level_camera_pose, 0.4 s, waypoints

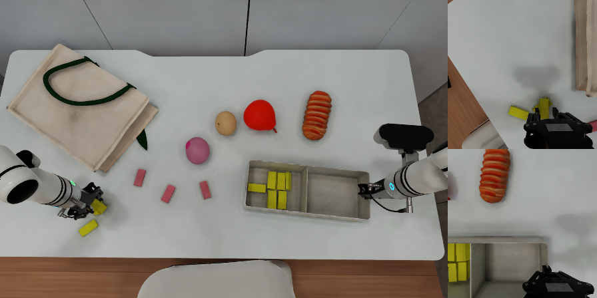R 336 777 122, 0 100 0, 99 0 -11, 2. L -335 803 106, 0 100 0, 53 0 85, 32. Camera 841, -1 96 30, 100 1 0
R584694280500600500599500489002 L416701276500600500553500585032

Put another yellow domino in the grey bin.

R584694280500600500599500489000 L416705276500600500553500585032
